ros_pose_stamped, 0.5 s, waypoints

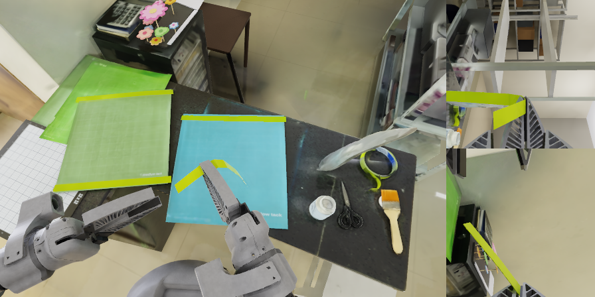R 462 -146 273, 87 49 0, 9 -15 98, 1. L 400 -45 269, 49 -87 -4, 2 -3 100, 41. Camera 289 -203 707, 45 6 -89, 4 -100 -5
right_pose: {position: {x: 0.4625, y: -0.1459, z: 0.2725}, orientation: {x: 0.410, y: 0.577, z: 0.640, w: 0.301}}
right_gripper: {position: 0.0013}
left_pose: {position: {x: 0.3997, y: -0.0447, z: 0.2693}, orientation: {x: 0.697, y: 0.183, z: 0.178, w: 0.670}}
left_gripper: {position: 0.0410}

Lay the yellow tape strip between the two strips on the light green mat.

right_pose: {position: {x: 0.4623, y: -0.1457, z: 0.2725}, orientation: {x: 0.409, y: 0.577, z: 0.640, w: 0.301}}
right_gripper: {position: 0.0003}
left_pose: {position: {x: 0.4196, y: -0.0647, z: 0.2496}, orientation: {x: 0.675, y: 0.174, z: 0.179, w: 0.695}}
left_gripper: {position: 0.0424}
